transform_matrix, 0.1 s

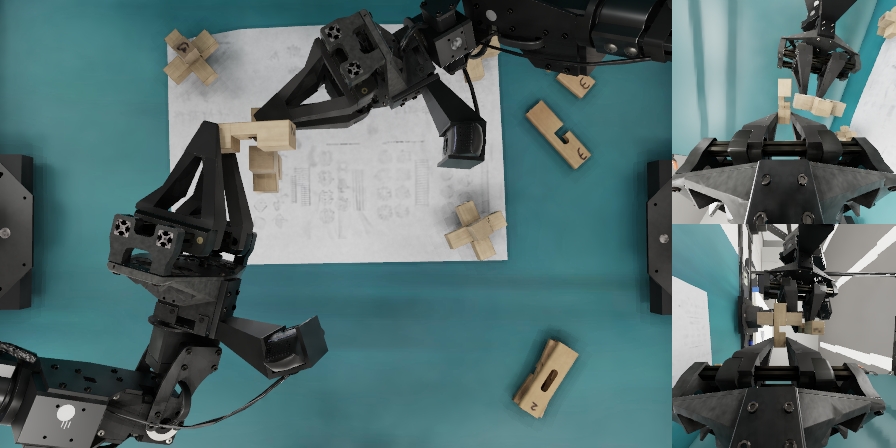R 95 60 232, -50 86 0, 1 1 100, 19. L 65 98 275, 97 -23 4, 0 -19 -98, 18. Camera -4 6 698, 2 0 -100, 1 -100 0
right matrix: -0.864 0.007 -0.503 0.095 -0.503 0.007 0.864 0.060 0.010 1.000 -0.002 0.232; gripper: 0.019
left matrix: -0.237 -0.003 0.971 0.065 -0.953 -0.194 -0.233 0.098 0.189 -0.981 0.043 0.275; gripper: 0.018

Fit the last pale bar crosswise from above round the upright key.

right matrix: -0.864 0.007 -0.503 0.096 -0.503 0.007 0.864 0.060 0.010 1.000 -0.002 0.232; gripper: 0.000
left matrix: -0.235 -0.004 0.972 0.064 -0.955 -0.186 -0.232 0.099 0.182 -0.983 0.040 0.265; gripper: 0.000
